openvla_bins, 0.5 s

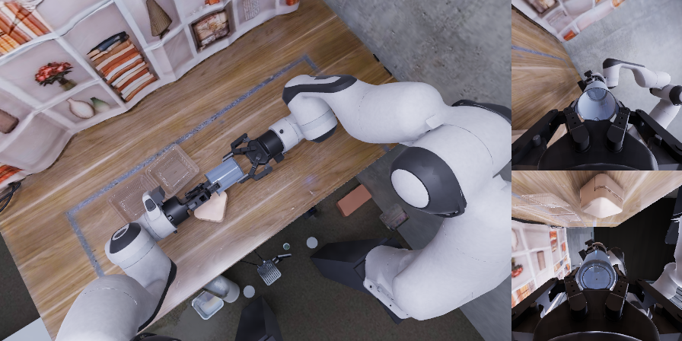R -64 -3 874, -81 56 -15, 58 79 -21, 65. L -115 36 865, 81 -57 15, 27 13 -95, 67. Camera 1042, 0 -25 -97

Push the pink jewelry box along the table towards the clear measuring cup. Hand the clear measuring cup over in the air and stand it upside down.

128 128 128 128 128 128 74 129 128 128 128 128 128 254
